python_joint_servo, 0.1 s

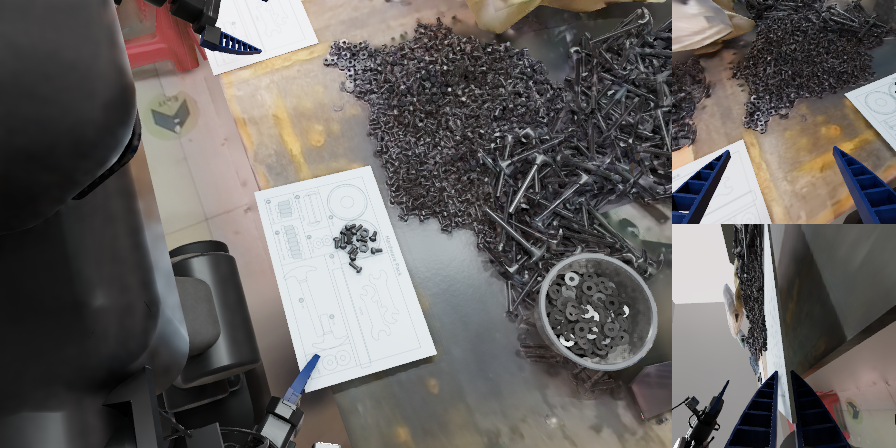R joints 19 -23 20 -54 28 -63 19, 159 -147 37, 70 66 -26, -18 -19 -97, 12. L joints 24 13 48 -106 -97 -75 -14, 247 412 181, 75 -31 -58, -39 -92 -1, 102. Camera 179 -212 947, 10 29 -95, 95 -32 0
right.servo_j([0.338, -0.406, 0.349, -0.949, 0.491, -1.092, 0.331])
right.gripper.move(0.012)
left.servo_j([0.412, 0.233, 0.842, -1.852, -1.695, -1.312, -0.243])
left.gripper.move(0.102)

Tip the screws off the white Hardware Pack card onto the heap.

right.servo_j([0.331, -0.403, 0.336, -0.911, 0.471, -1.189, 0.309])
right.gripper.move(0.000)
